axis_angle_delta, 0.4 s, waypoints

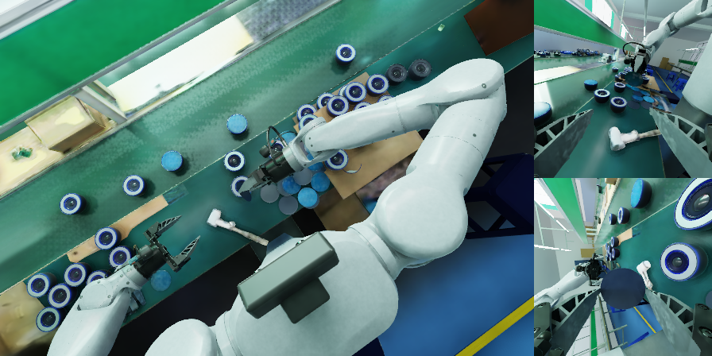R 236 -11 153, 3 92 -40, -3 -40 -92, 65. L 233 185 153, 19 -95 -25, -95 -25 20, 82. Camera 123 -13 908, 14 -9 -99, -55 -84 -1

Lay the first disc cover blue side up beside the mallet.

right position: 1.3 0.7 1.2; rotation: 1.00 -0.06 0.07 10.5; gripper: 5.8
left position: 1.5 -6.1 0.9; rotation: -0.58 -0.57 -0.59 17.1; gripper: 8.2
